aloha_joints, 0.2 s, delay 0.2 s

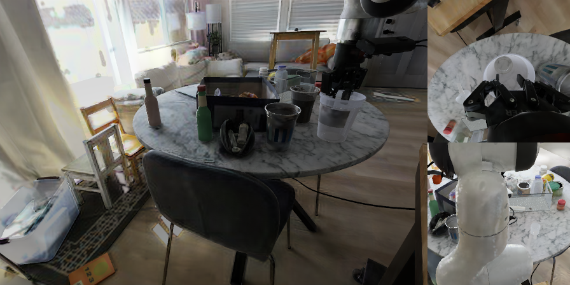R joints -4 -6 -15 -155 -2 151 12, 388 -126 113, 1 0 -100, 49 87 0, 54. Camera 271 570 332, 58 -65 -49, -76 -64 -4
[-0.063, -0.097, -0.256, -2.707, -0.035, 2.643, 0.212, 0.61]

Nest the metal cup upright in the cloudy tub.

[-0.047, -0.246, -0.174, -2.615, -0.060, 2.391, 0.286, 0.40]
